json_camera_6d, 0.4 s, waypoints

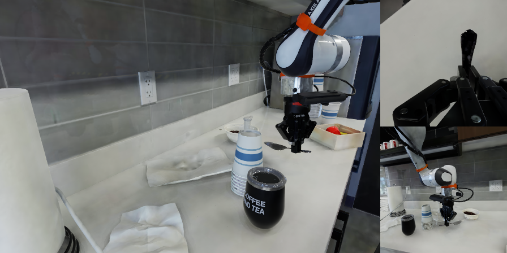R 330 69 690, 7 98 16, -97 11 -23, 10. Camera 373, -2 -95 -31
{"arm": {"position": [0.330, 0.069, 0.690], "rotation": [0.247, 0.138, -0.959, -0.966, 0.107, -0.234], "gripper": 0.010}}

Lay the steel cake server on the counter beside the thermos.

{"arm": {"position": [0.320, 0.131, 0.610], "rotation": [0.272, 0.235, -0.933, -0.961, 0.110, -0.252], "gripper": 0.000}}
